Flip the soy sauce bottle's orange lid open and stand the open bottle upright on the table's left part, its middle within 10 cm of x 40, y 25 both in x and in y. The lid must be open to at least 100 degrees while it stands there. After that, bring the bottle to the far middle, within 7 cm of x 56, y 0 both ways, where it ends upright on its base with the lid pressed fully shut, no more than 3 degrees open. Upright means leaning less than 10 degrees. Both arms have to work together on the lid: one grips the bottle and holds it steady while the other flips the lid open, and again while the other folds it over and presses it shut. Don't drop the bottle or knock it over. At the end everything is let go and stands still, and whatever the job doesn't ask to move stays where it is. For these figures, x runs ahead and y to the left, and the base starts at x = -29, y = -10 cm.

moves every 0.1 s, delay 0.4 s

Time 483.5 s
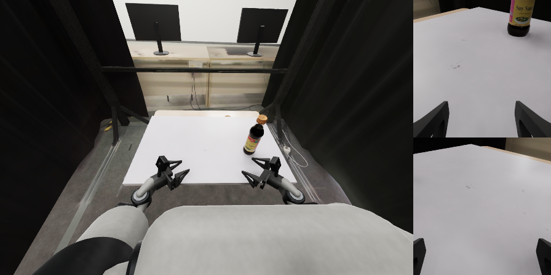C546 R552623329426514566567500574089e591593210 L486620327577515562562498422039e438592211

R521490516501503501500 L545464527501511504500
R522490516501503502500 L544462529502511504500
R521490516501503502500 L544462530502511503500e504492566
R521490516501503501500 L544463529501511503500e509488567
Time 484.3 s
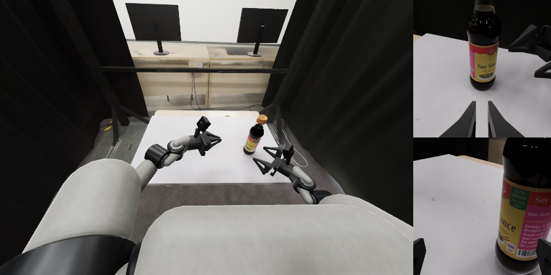C546 R566616340431511571572500570089e593594217 L521597344591523534535498406009e433591250

R510495507 L519484510501505501500
R505497503 L508493504501503501500
R503499501 L502500502
R502499500
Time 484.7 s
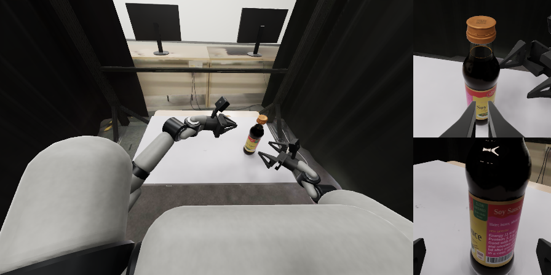C546 R573612346433509574574500567089e595594221 L538584354595525520521499402009e440587271

R502500500
R502499500 L501502499
R502499500 L501502499
R503499500
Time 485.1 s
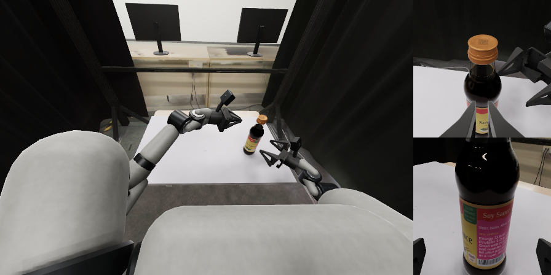C546 R573612347433508574574500567089e595594222 L540582355595525519519499402009e442586275

R502500500
hold
hold
hold
hold
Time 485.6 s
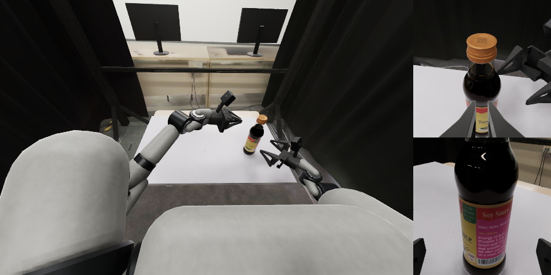C546 R574612347433508574574500567089e595595222 L540582355595525518519500402009e442586275

R490499512 L509500502
R482500523 L517500504
R478500526 L521497504
R490499517 L512493505
R492500514 L509496505
R491502513 L509498505
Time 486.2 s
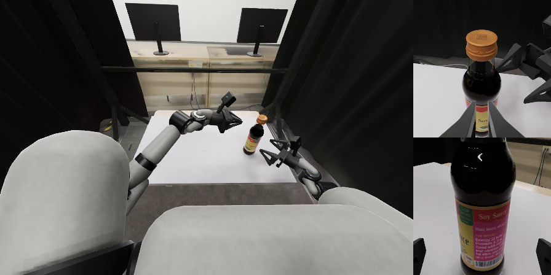C546 R570612351433508574574501568089e595595225 L543585355595527517518499402009e443586276

R489501513 L511498504
R493500512 L509495504
R494501509 L506496504
R494502507 L505497504
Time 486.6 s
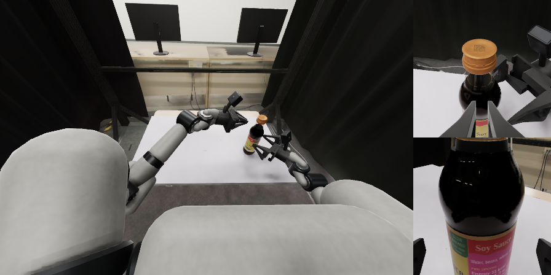C546 R566612357433508574574500567089e595596231 L548584356595526517518499402009e447586279

R494502507 L505497503
R494502507 L505497503
R495501507 L505497503
R496501505 L503497504
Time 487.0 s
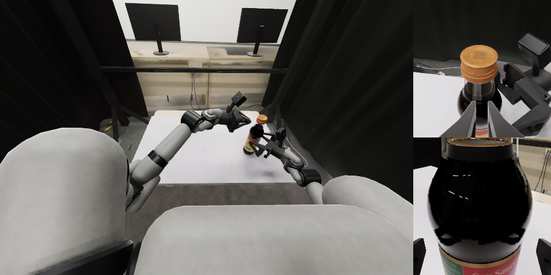C546 R563612360433507574574500567089e594597235 L551584356595526517518499402009e449586280

R498501503500501499460 L501496503
R499502501500501499460 L501496502
R499502500500501500460 L500497502
R500502500499501500460 L500497502
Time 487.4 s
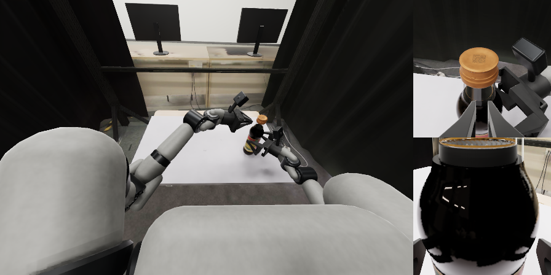C546 R562612362433507574574500567089e594597237 L552584357595526517518499402009e451586281

R500502500499501500460 L500496502
R500502500499501500460 L500497502
L500497501
L500498501
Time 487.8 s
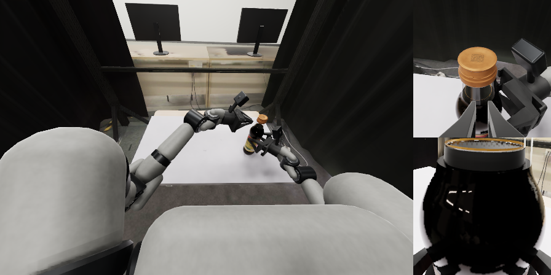C546 R561612363433507574574499567060e593597237 L552584357595526517518499402009e451586281

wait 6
L503499501
L506499502
L506498501
L506499499
L507500500
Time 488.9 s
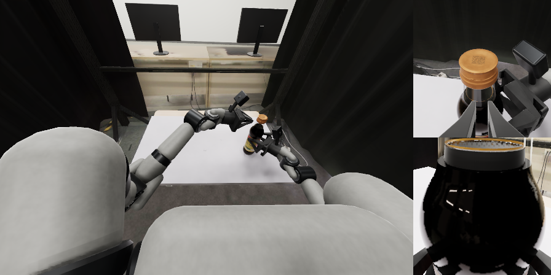C546 R561612363433507574574500567060e593597237 L553584358595526518519499402009e451586281

L506501500
L506500500
L507499501
L507499500
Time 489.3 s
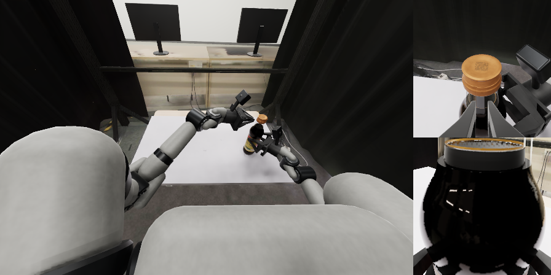C546 R561612363433507574574500567060e593597237 L555584359595526518519500402009e453586282

L507499499
L507500500
L506501499
L505499500
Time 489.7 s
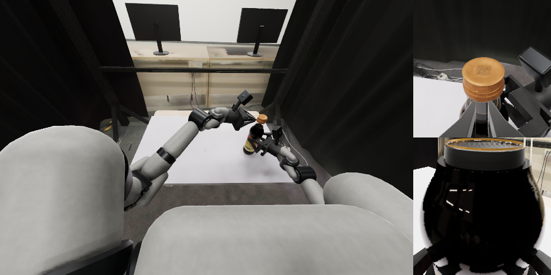C546 R561612363434507574575500567060e593597237 L557583359595526518519499402009e455586283

L505499500
L506500499
L500500500
L500500500
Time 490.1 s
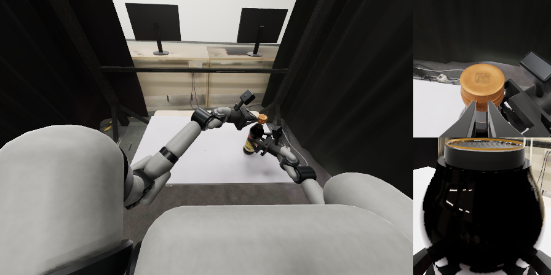C546 R561612363434507574575500567060e593597237 L558584360595526518519499402009e456585284

hold
hold
L502496499
L504492499
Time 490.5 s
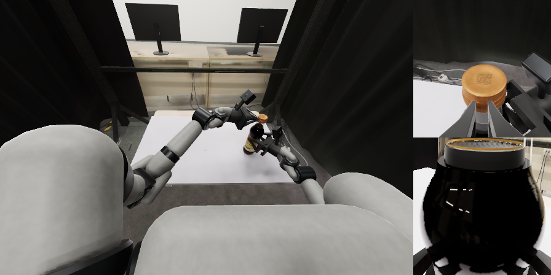C546 R561612363434507575575500566060e593597237 L559584360595526519519500402009e457585285

L506488499
L508484499
L511483499
L514481499
R497499499 L517482498
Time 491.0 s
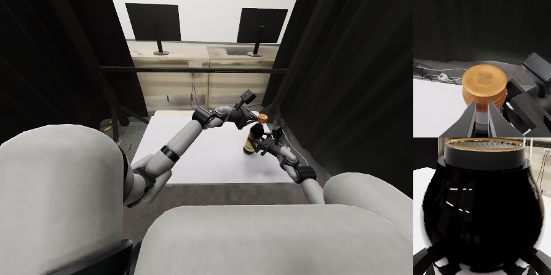C546 R562612363434507575575500566060e593597237 L559584360594527519519499402010e457585285

R496499498 L519488498
R495499498 L520497496
R496499498 L518505496
R496498498 L509503498
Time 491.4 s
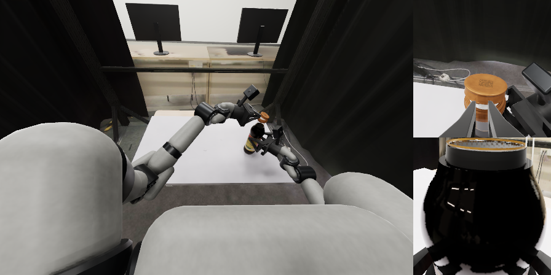C546 R563612364435507576576501565060e593598237 L562578362594527519520501402010e459583287

R497499498 L508500499
R497499498 L509501497
R497499499 L510501497
R498499499 L507500498
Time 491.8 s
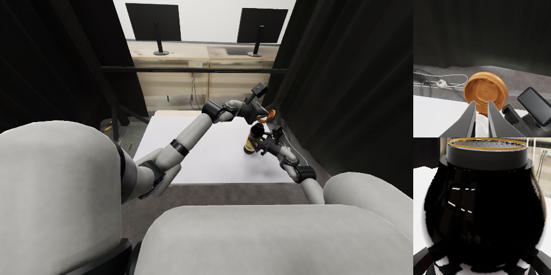C546 R562612364435508576576499565060e593598237 L568577361595526518519500402010e463583289

R498499499 L507500498
L508500498
L509501498
L506500498
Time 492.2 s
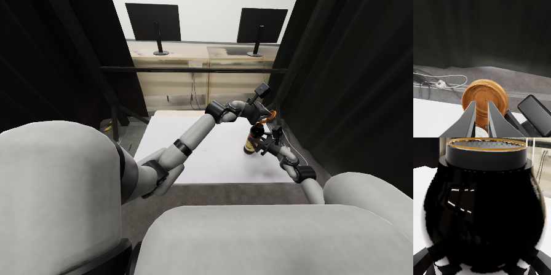C546 R562612364435508575575499566060e593598238 L571578361595526518519500402010e465583290

L503499498
hold
hold
hold
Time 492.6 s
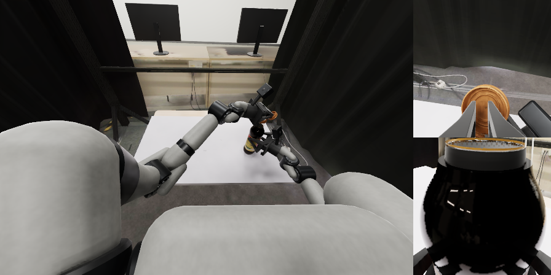C546 R562612364435508575575499566060e593598238 L573578361595526518519499402010e467582290

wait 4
L491494500
L481489501
L469490501
L461494501
L461498498
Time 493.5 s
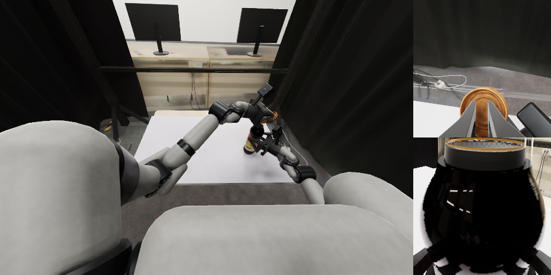C546 R562612364434508575575499566060e593598238 L573578360595526518519500402010e466582290

R500495500 L462501496498500500540
R500489500 L462503494498500500540
R500484500 L461504494498500500540
R503485502 L475504495498500500540
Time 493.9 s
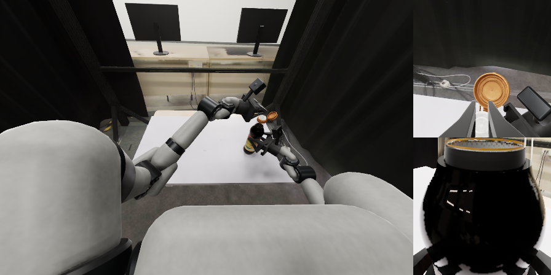C546 R562612364434508575575499566060e593597237 L562573361595526519519502402010e459582288

R505475504504501499490 L475504495498500500536
R507466505503502499490 L470501493498501500520
R507457505504502498490 L460501495499500500506
R507459508507502498490 L474503497
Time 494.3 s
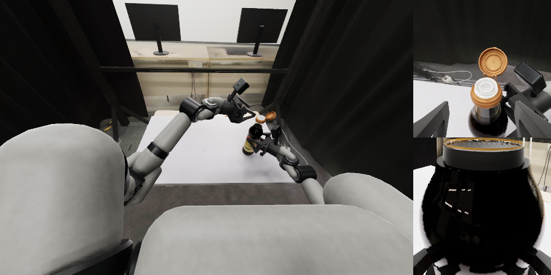C546 R559612362433510573574503567060e594597237 L547574360594527521521502402070e448583282

R495460511508502498490 L477503494498499499500
R483464512506502499490 L471500494498498499500
R473458512507501499490 L460501496499496500500
R485461511509501499490 L475504497498498500500
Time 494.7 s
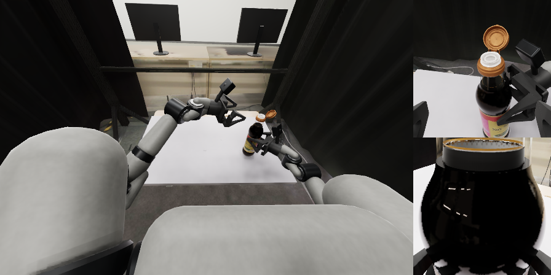C546 R559608360432513572573506568060e595596236 L536574358594527521521501402089e442583278

R486468513509502499490 L478504495498497500500
R480474515507502499490 L471500495498495499500
R469474514507501500490 L461502498499493500500e478496477
R485472513508502499490 L476505498498496500500e483493486
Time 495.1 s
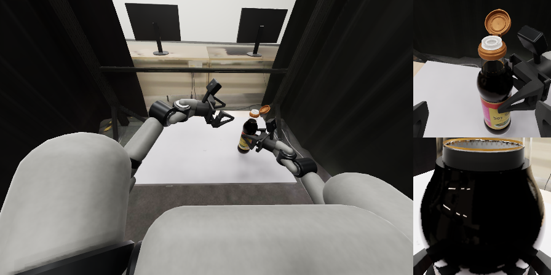C546 R550604361430514571572506569060e596596238 L525573357593527525526501403089e436584272

R487469514509502500490e500498516 L476504497498496500500
R480470516508502499490e499498520 L469499498499494499500
R469473514507500500490 L461501499500492500500
R485474513507502500490 L478505496498496500500
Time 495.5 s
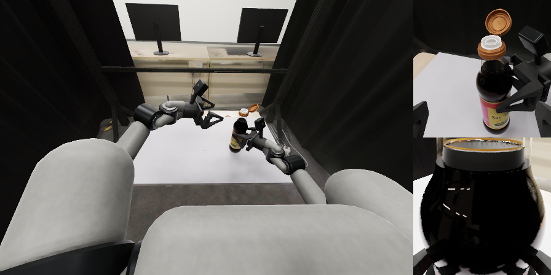C546 R538604362429514569570506571060e594597242 L513575356591527532533500406089e430584265

R488472516508503500490 L479504496498496499500e489495484
R481472518508503500490 L471500496499494499500e488494481
R469472516507501501490 L461502499500492501500
R483472514507501501490 L479504497499496500500
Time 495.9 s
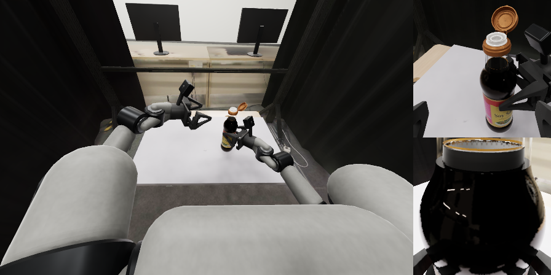C546 R526604362427514567568506573060e592597247 L501574356588527540541501409089e425583258

R487471517508502501490 L480503496498496499500
R481472519508503501490 L471500496499495499500
R469471517508501502490 L462501497499493499500
R481470514507501502490e490498518 L480504495498497499500e495496486
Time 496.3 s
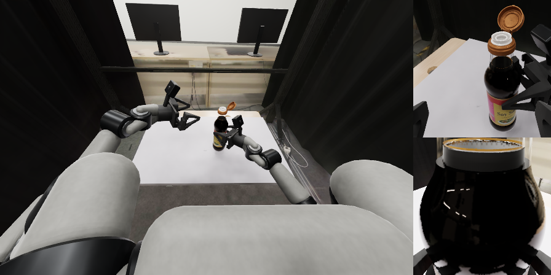C546 R517604363426515566567505574060e588598251 L490574356584527547548501412089e423582252

R486469518508503501490 L480504495498497499500e495495487
R482470520508503501490 L471501497499495500500
R468472517507501502490 L461501499499492499500
R480470514507501503490 L479503497498497498500
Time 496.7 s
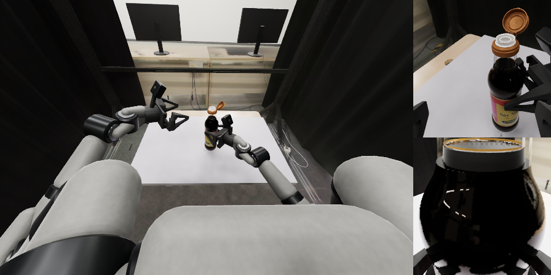C546 R506605364424515563565505576060e584599256 L479573355580526554555502417089e422583246

R484468518507503503490 L479503497498497498500
R480469520508503502490 L471501496499495499500
R469469519507502502490 L462500497499492499500
R479467514507501504490 L479502497499496498500e498497490
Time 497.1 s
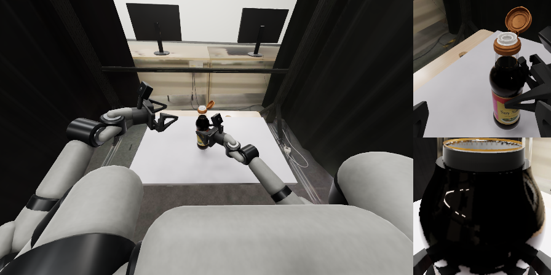C546 R493605365423515561563504578060e578599261 L467574355575526560562502422089e422583241

R482466518507502503490 L479502497499497498500e497496491
R478469520508503502490 L470501497499495500500
R469469519507502503490 L461499498499492500500
R478466514507501505490 L479501497499496499500
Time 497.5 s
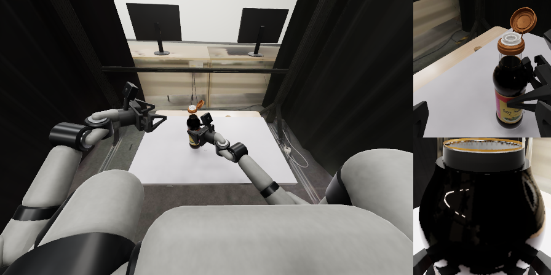C546 R483605367421515560561504579060e572599266 L456574354571526566568501427089e422584237

R480463517508502504490 L479502497499496498500
R476465521508502503490 L471501497499495498500
R467467520507501503490 L461500497499493499500
R477464514507501505490 L477500497499496499500
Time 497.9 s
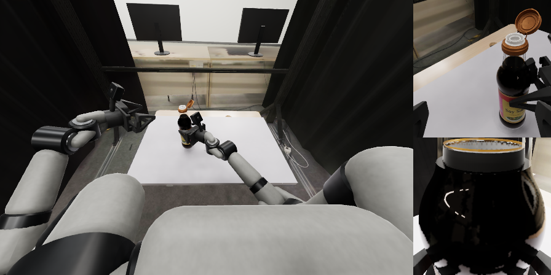C546 R474606368421516559560504580060e566599270 L446574354565527571573502432089e422583234

R478462516508502505490 L493500498
R473465519507502504490 L500501498
R467467520506502504490 L501500498
R464470516507501505490 L501500498
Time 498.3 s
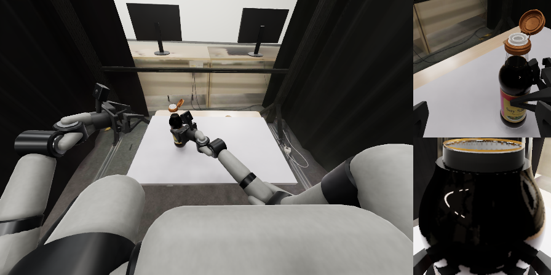C546 R464607370420517557558503581060e558597274 L434574354560526576578501438089e422584233

R466476517508502505490 L500500498e497495497
R472482518507503504490 Le496495497
R484478516506503504490
R494478515506503505490 L499497500
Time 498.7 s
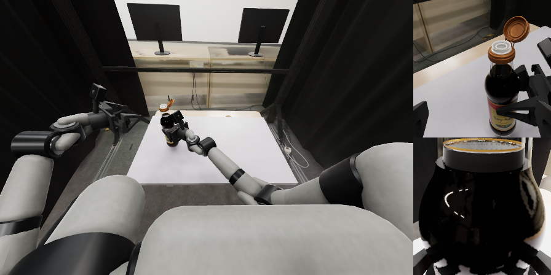C546 R451608372418516556557503582060e549595279 L433574354559526576579500439089e422584233

R501486515506503504490 L499498500
R503491515504504503490 L500498500
R505496514503504502490
R506498513503503502490
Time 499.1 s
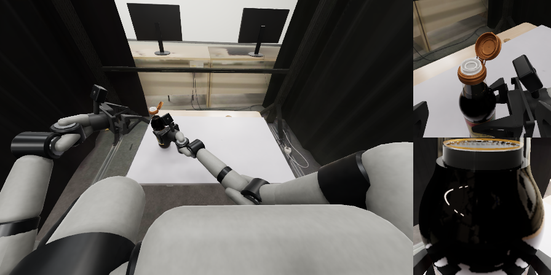C546 R442612372418515555556502583060e541592281 L434575353560527575578499438089e422583232

R508499511502503501490
R510502510501504500490
R512503509501504500490
R512504509501504499490
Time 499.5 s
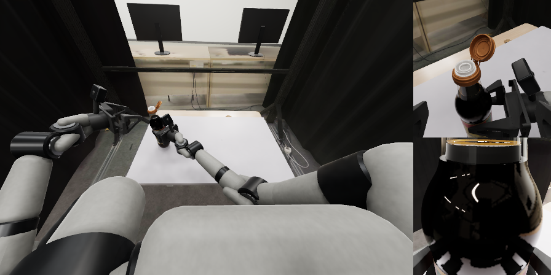C546 R441611373417509555556501583060e539591282 L434574353560526576578499438089e422583232

R512505509501504499490 Le496494498
R512505508501503499490 Le496494498
R512505509500503499490
R512504509500504499490
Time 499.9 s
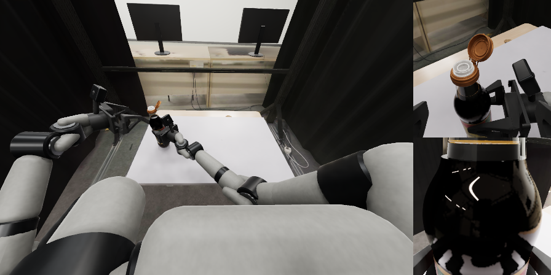C546 R441611373417508555556501583060e539591282 L434574353560526576578499438089e422583232

R511503510500504499490
R511503510500504499490
R511503510500504499490
R511503510500504499490
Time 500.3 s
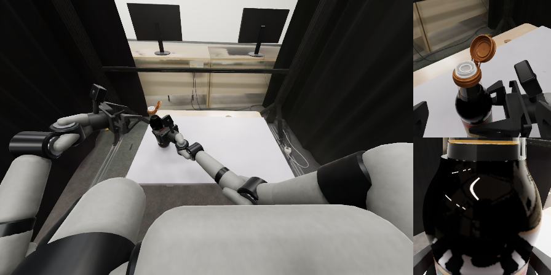C546 R441611373417507555556500583060e539591282 L434574353560526576578500438089e421582231

R510503509500503499490
R510503509500503499490
R510503509500504499490
R513503507500504499490
R515503506500504499490
R515505505500503499490
R514504505500503499490
R515502504500503499490
R514504504500503498490
R511503506500503499490
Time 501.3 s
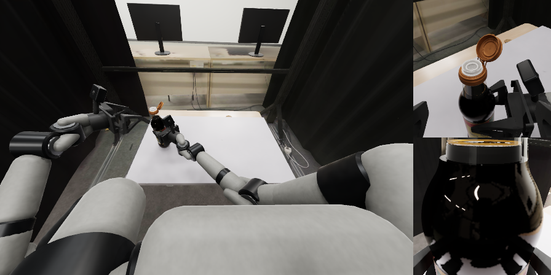C546 R443612372417507556556501583060e540592281 L434574353560526576578499438089e421582231

R509502507500503499490
R509502507500504499490
R509502507501503499490
R509503507500503499490
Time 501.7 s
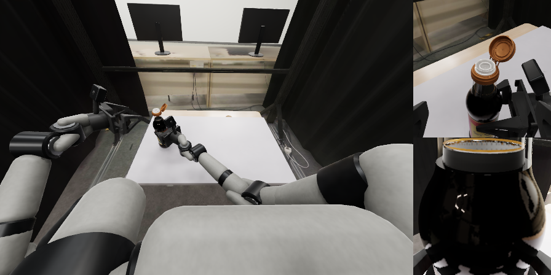C546 R444612371417507555556500583060e542593280 L434574353560526576578499438089e421582231

R508501506500503499490
R508501506500503499490
R507502506
R504501504
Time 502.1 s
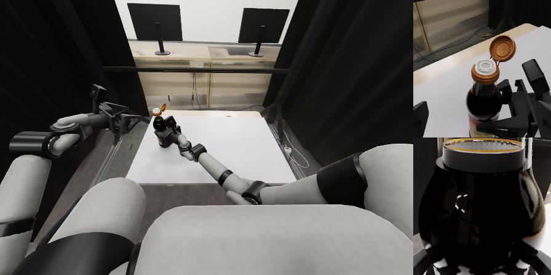C546 R445612371417507556556500583060e542593280 L434574353560526576578499438089e421582231

R504502504
R504502504500501500531
R504502504500501500531
R503502503500501499528
